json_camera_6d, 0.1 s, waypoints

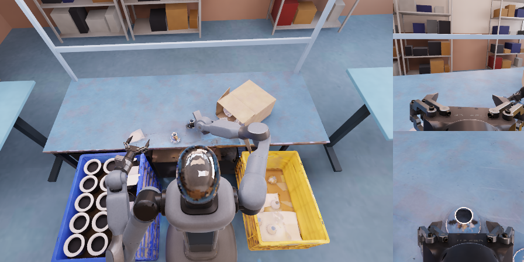R -32 -57 1546, -27 -5 96, 88 -41 23, 86. L -327 38 1218, 24 -69 69, 97 19 -14, 103. Camera 1298, -2 -53 -85
{"right": {"position": [-0.032, -0.057, 1.546], "rotation": [-0.379, -0.912, -0.157, 0.885, -0.407, 0.228], "gripper": 0.086}, "left": {"position": [-0.327, 0.038, 1.218], "rotation": [0.039, -0.700, -0.713, 0.971, 0.195, -0.138], "gripper": 0.103}}

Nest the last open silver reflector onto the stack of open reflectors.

{"right": {"position": [-0.032, -0.057, 1.549], "rotation": [-0.380, -0.912, -0.155, 0.885, -0.407, 0.228], "gripper": 0.079}, "left": {"position": [-0.327, 0.038, 1.218], "rotation": [0.039, -0.700, -0.713, 0.971, 0.195, -0.138], "gripper": 0.103}}
